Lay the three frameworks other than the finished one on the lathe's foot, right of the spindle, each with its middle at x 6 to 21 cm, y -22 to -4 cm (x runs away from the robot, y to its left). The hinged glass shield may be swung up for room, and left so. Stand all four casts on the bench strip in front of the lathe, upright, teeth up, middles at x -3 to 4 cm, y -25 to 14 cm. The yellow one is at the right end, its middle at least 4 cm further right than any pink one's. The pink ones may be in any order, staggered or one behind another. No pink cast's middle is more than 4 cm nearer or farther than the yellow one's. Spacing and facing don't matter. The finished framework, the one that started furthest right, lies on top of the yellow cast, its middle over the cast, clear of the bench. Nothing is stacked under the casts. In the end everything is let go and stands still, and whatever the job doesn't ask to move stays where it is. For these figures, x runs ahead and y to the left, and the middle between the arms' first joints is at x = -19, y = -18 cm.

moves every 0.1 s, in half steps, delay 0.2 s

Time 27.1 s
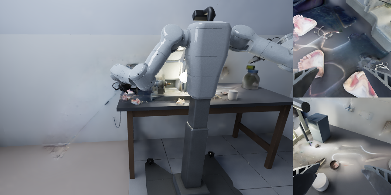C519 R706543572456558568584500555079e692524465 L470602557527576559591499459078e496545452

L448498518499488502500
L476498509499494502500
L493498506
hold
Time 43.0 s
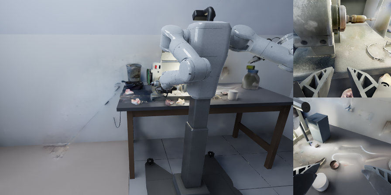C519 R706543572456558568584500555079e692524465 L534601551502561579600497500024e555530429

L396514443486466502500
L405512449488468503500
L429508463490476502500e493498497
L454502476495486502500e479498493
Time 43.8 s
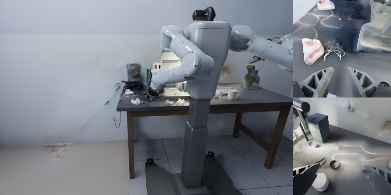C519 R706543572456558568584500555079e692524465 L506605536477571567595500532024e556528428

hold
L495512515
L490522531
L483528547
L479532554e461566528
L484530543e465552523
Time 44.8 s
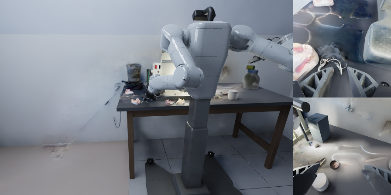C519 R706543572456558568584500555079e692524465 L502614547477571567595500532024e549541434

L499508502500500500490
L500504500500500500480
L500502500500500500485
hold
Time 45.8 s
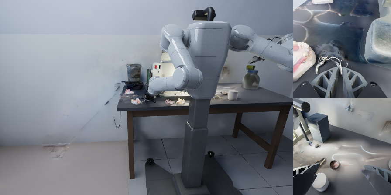C519 R706543572456558568584500555079e692524465 L502616547477571566595500532005e549542435

L499446502
L499468502
L499486502
L500496500
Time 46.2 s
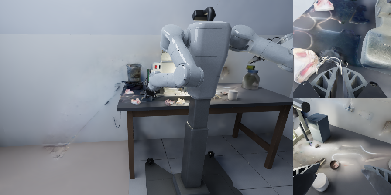C519 R706543572456558568584500555079e692524465 L502607547477571567595501532005e549540434

L499496502
L499496502
L501496503
L501496503
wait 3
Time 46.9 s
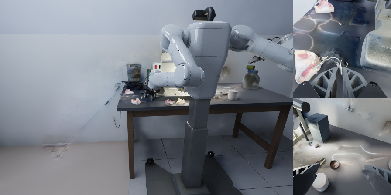C519 R706543572456558568584500555079e692524465 L502607547477571567595500532005e550539433

L513492486
L525486474
L565482475502514501497
L596478483504528500497
L621484506505542498497
L629488527507550499497
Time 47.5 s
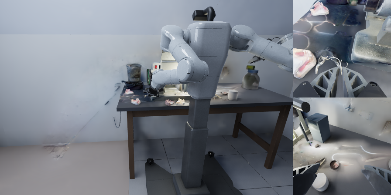C519 R706543572456558568584500555079e692524465 L511603544481569570597501526005e551532429

L634488540510554498497
L632488544510554498497
L612492552509544500497
L596496560509536500497
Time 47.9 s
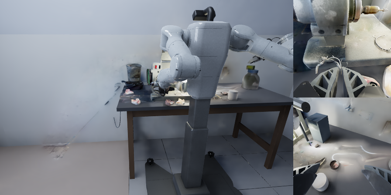C519 R706543572456558568584500555079e692524465 L537600549507565576600500491005e541530426

L559510554504520500497
L525526545502506501497
L509530524
L503528508
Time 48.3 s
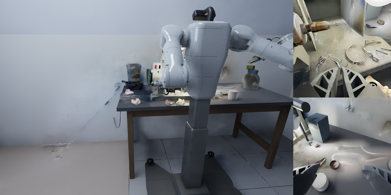C519 R706543572456558568584500555079e692524465 L552601560523562575596500471005e534541433

L500516500500500500514
L500506500500500500513
L499502502500500500510
hold
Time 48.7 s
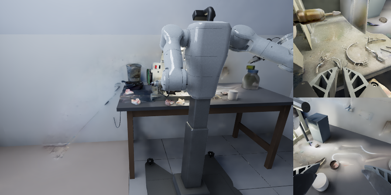C519 R706543572456558568584500555079e692524465 L553605562523562575596500471011e534544435

hold
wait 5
L496488485
L493476472
L475466455497504503500
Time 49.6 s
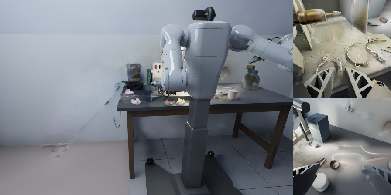C519 R706543572456558568584500555079e692524465 L553605561523562575596500471017e533542434

L458464443494510504500
L423480438487520509540
L397498437480528515540
L369504468481530518540
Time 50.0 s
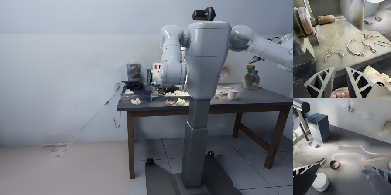C519 R706543572456558568584500555079e692524465 L545599550528566570593499463030e525534430

L361504499483528517530
L360500545489520515518
L373498573492512512507
L385496592496510509500
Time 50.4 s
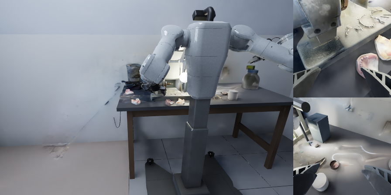C519 R706543572456558568584500555079e692524465 L523601546534576555585500447075e508532434

L392498595497510507500
L392500595495508506500
L393500592496508505500
L395500592496508505500
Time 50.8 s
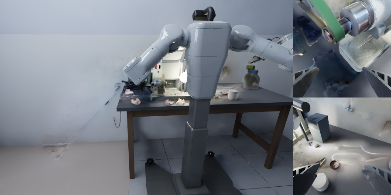C519 R706543572456558568584500555079e692524465 L500601563534581548580502440078e487536454

L395502592493508506500
L405502581494508504500
L413500574496508505500
L422502568496506505500
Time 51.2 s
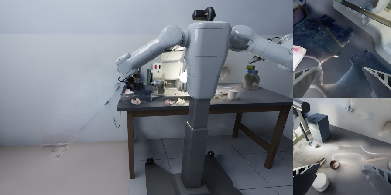C519 R706543572456558568584500555079e692524465 L480601581535583543576501435078e474533477

L427498567496504505500
L432496565497504503500
L434496566499506502500
L447494553
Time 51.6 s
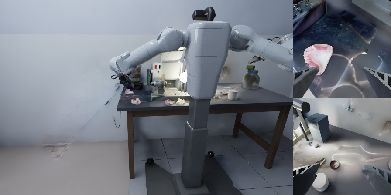C519 R706543572456558568584500555079e692524465 L462602595535586537572500431078e473532500

L461494541499500502500
L479498521
L498496510
hold
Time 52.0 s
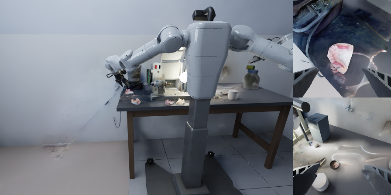C519 R706543572456558568584500555079e692524465 L454601604535587536571501430078e476531515

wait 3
L510512507494504504500
L521520516489506510500
L532524530487506514500
L533528533486508516500
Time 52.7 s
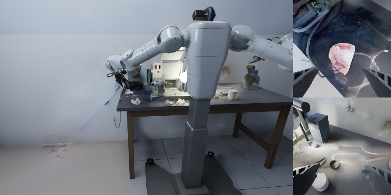C519 R706543572456558568584500555079e692524465 L456604605532589531570500428078e478531519

L526530525490506511500
L517532517495502506500
L505536504
L503534503
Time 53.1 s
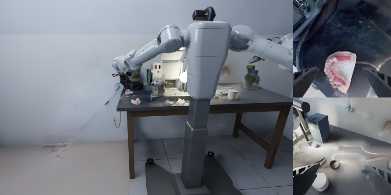C519 R706543572456558568584500555079e692524465 L460609609526594524567500426078e482531526

L498528499
L500522500
L499510502500500500460
L499502502500500500460
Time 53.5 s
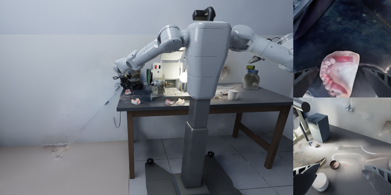C519 R706543572456558568584500555079e692524465 L461615609525594523567500426078e485532529

L499498502500502500460
L501500503500502500460
L501498503500500500460
L501498503500500500460
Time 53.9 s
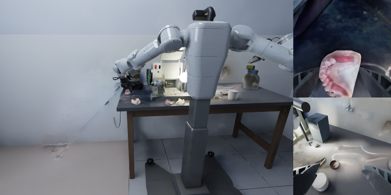C519 R706543572456558568584500555079e692524465 L461616609525594522567500426064e486532531

L500476500
L498452499
L498442504
L501444503
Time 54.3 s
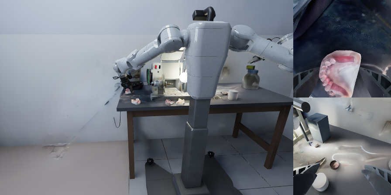C519 R706543572456558568584500555079e692524465 L461612609525594522567499426064e484531529

L501468503e481486484
L499490502e488488492
L495502496
hold
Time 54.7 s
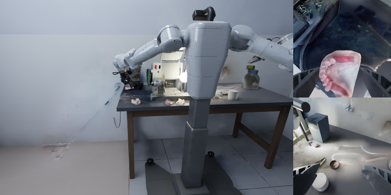C519 R706543572456558568584500555079e692524465 L461605610526594523567500426064e481529526

L497496501
L497496501
hold
hold
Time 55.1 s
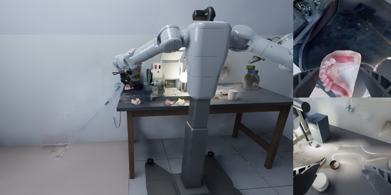C519 R706543572456558568584500555079e692524465 L461605609525594522567500425064e480529524

hold
L511500485
L521498470500498500490
L534500445500498500490
L545500431500496500490
L556502413499498502490
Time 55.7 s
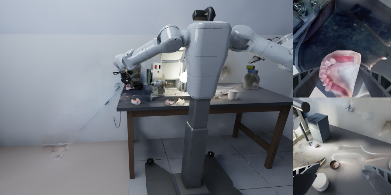C519 R706543572456558568584500555079e692524465 L465604604525594524569500427064e476530515

L563500408499498502490
L562500405497498501490
L557500410497498501490
L548500421
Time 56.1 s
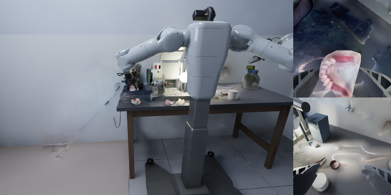C519 R706543572456558568584500555079e692524465 L475603590524594525571500430064e470527497

L544500428497498501490
L538500438
L534502441499498502490
L541500431
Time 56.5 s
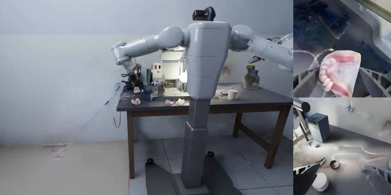C519 R706543572456558568584500555079e692524465 L484602576523594525573500432064e467518483

L553498419498496499490
L564494406499492497490
L572492397501492498490
L583494397501492498490e553498395
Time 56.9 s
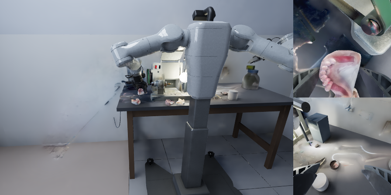C519 R706543572456558568584500555079e692524465 L495602559521594526576501435064e472519466

L589496403500492500490e554484408
L596510430498494499490
L603520464499494497490
L585526489
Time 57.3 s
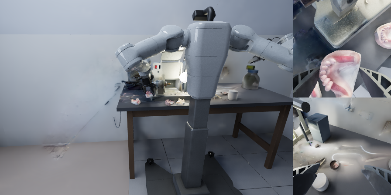C519 R706543572456558568584500555079e692524465 L510601542520594527579501439064e481521450

L563528503
L531532505
L517534501
L504538500
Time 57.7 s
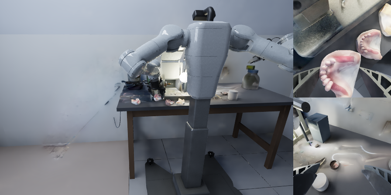C519 R706543572456558568584500555079e692524465 L524607540520594527580500440064e484528449

L503542499
L498536499e492502512
L498526499e490498511
L498514499499498502517
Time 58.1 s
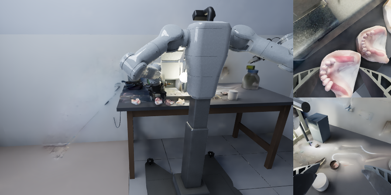C519 R706543572456558568584500555079e692524465 L526614540520594528580500441064e485531451

L500506500500498500517
L500502500500500500514
hold
hold
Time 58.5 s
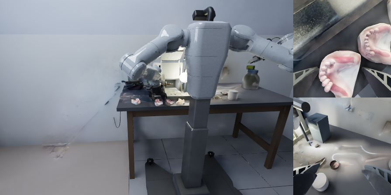C519 R706543572456558568584500555079e692524465 L526616540520594528581500441078e484531452

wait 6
L498480499
L498460499
L495448502503508499500
L487446500503516499500
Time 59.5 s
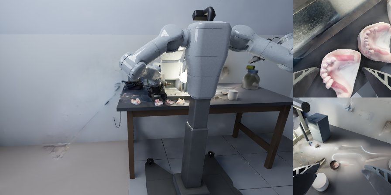C519 R706543572456558568584500555079e692524465 L525613540520594527581500441078e483528452

L466462497502532501500
L452478495502546501500e447412533
L427490495498558504500e454424538
L418492497498566504500
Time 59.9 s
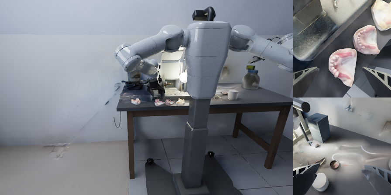C519 R706543572456558568584500555079e692524465 L520605539527594523565500424078e476518455

L414492511501566503500
L415494516501568503500
L415494522501568503500e476496562
L418494526499568502500e477494569
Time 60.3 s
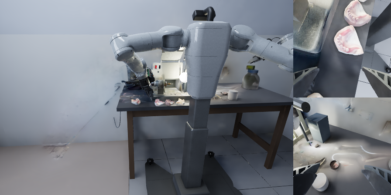C519 R706543572456558568584500555079e692524465 L504604539534594507520500402078e469508465

L419494533502568501500
L421494532502570501500
L426496525499562502500
L430496523499556502500
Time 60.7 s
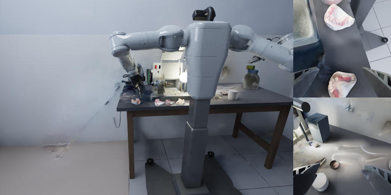C519 R706543572456558568584500555079e692524465 L489602544533594489467501405078e465504480

L449498516499542502500
L467500509499526502500
L488502503500512500500
hold
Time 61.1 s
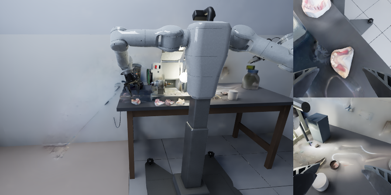C519 R706543572456558568584500555079e692524465 L478602548527594480439500420078e463499492

hold
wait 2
L517512488498504499500
L530524479498508499500
L531538475498508499500
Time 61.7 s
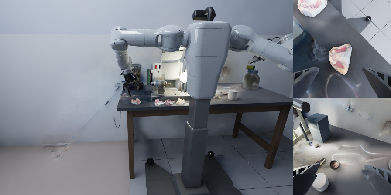C519 R706543572456558568584500555079e692524465 L478602548526594479438500421078e463499494

L527544480501506498500
L516544485
L507542490
L498534495e505486542
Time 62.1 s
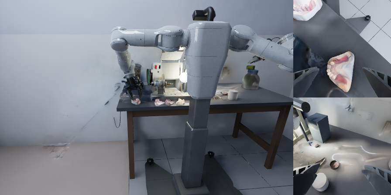C519 R706543572456558568584500555079e692524465 L483610545526594479435501424078e464499496

L498528495e506486540
L495512497498500504460
L496504498499500502460
L500500500500500500460
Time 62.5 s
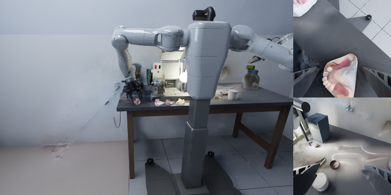C519 R706543572456558568584500555079e692524465 L483616544526594478435500424066e464497502

L499500502500500500460
L500500500500500500460
L500500500500500500460
L502476501
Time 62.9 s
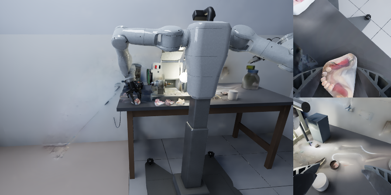C519 R706543572456558568584500555079e692524465 L483616544525594478434500424057e464497502

L502452501
L504442506
L505442509
L504464511
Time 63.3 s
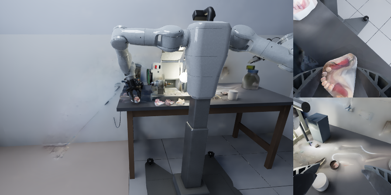C519 R706543572456558568584500555079e692524465 L483611543525594476434498425057e464497498

L503486512
L502498505
hold
hold
